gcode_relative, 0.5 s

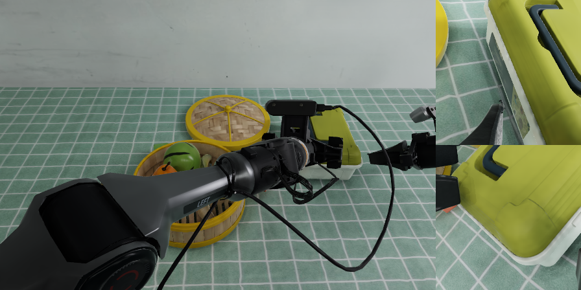R 468 -309 58, 42 72 -56, 62 -67 -39, 0. L 469 -159 90, 71 -46 -54, -38 -89 25, 92. Camera 14 27 513, 74 -2 -68, -2 -100 1

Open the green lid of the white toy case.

T1 G91 G1 X5.2 Y2.7 Z2.3 A-1.4 B2.0 C-0.7 S0.0
T2 G91 G1 X-4.5 Y-11.5 Z-0.6 A-0.5 B-0.1 C1.1 S91.8
